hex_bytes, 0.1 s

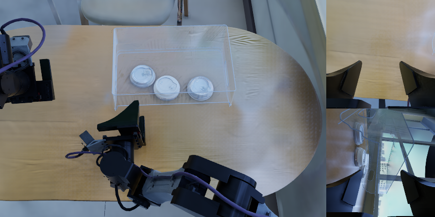R -72 751 351, -4 4 100, -9 -99 4, 87. L -341 715 391, -5 83 56, 100 0 8, 87. Camera 848, 0 90 44, 100 0 0

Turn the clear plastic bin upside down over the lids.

8008027DB7F88057FA000800800800800800800002
